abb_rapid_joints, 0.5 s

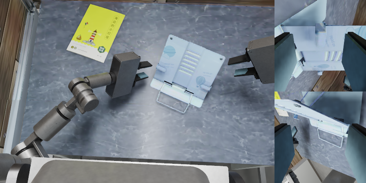R joints 140 -63 63 74 83 -89 -128, 440 -325 170, 9 73 -68, -43 -59 -68, 46. L joints -96 -106 137 -90 -6 48 -97, 447 -21 93, 45 -72 -52, 56 -22 80, 42. Camera 62 -11 957, 33 2 -94, 5 -100 0
T_ROB_R: MoveAbsJ [139.8,-63.0,63.1,73.7,83.0,-89.0,-127.8], vmax, fine, tool0;
T_ROB_R: g_MoveTo 45.7;
T_ROB_L: MoveAbsJ [-95.9,-105.6,137.2,-89.8,-6.3,48.0,-96.6], vmax, fine, tool0;
T_ROB_L: g_MoveTo 41.6;

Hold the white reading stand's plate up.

T_ROB_R: MoveAbsJ [139.9,-63.0,63.1,73.6,83.0,-89.1,-128.0], vmax, fine, tool0;
T_ROB_R: g_MoveTo 34.7;
T_ROB_L: MoveAbsJ [-99.1,-105.1,140.2,-82.9,-6.1,42.4,-101.0], vmax, fine, tool0;
T_ROB_L: g_MoveTo 36.1;
